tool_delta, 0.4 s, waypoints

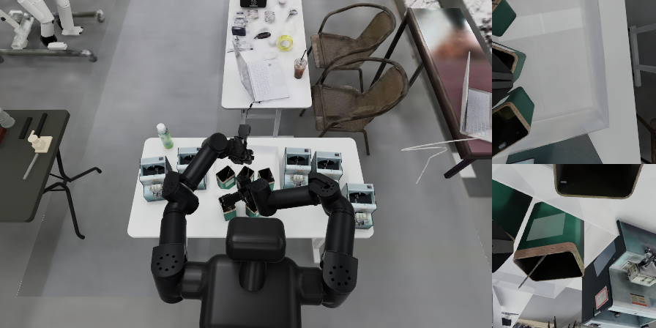R -44 1284 623, -35 65 68, -30 -76 57, 0. L 4 1230 689, 24 94 24, 96 -18 -23, 2. Camera 1426, -1 88 48, 100 1 0

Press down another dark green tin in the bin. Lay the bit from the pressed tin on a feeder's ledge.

R499504439500500500500 L491466470500502488498
